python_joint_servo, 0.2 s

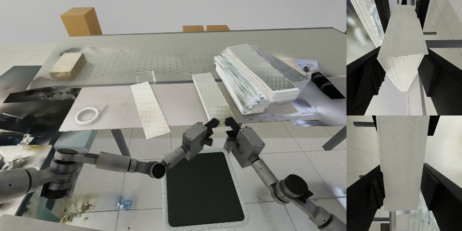R joints 112 -80 -113 -93 -57 21 -8, 604 -152 22, 90 43 0, 0 1 100, 40. L joints 39 96 -14 -53 74 46 -39, 591 -90 23, 76 -65 1, 1 1 -100, 37. Base. Head 8 46. Camera 126 8 549, 69 11 -72, 14 -99 -2
right.servo_j([1.951, -1.396, -1.976, -1.619, -0.996, 0.372, -0.147])
right.gripper.move(0.040)
left.servo_j([0.674, 1.671, -0.249, -0.932, 1.292, 0.802, -0.686])
left.gripper.move(0.037)
base.move(0.000, 0.000, 0.000)
head.move(0.138, 0.801)

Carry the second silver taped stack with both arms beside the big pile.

right.servo_j([1.954, -1.392, -1.976, -1.624, -0.931, 0.383, -0.190])
right.gripper.move(0.000)
left.servo_j([0.676, 1.667, -0.256, -0.941, 1.274, 0.785, -0.674])
left.gripper.move(0.000)
head.move(0.138, 0.798)
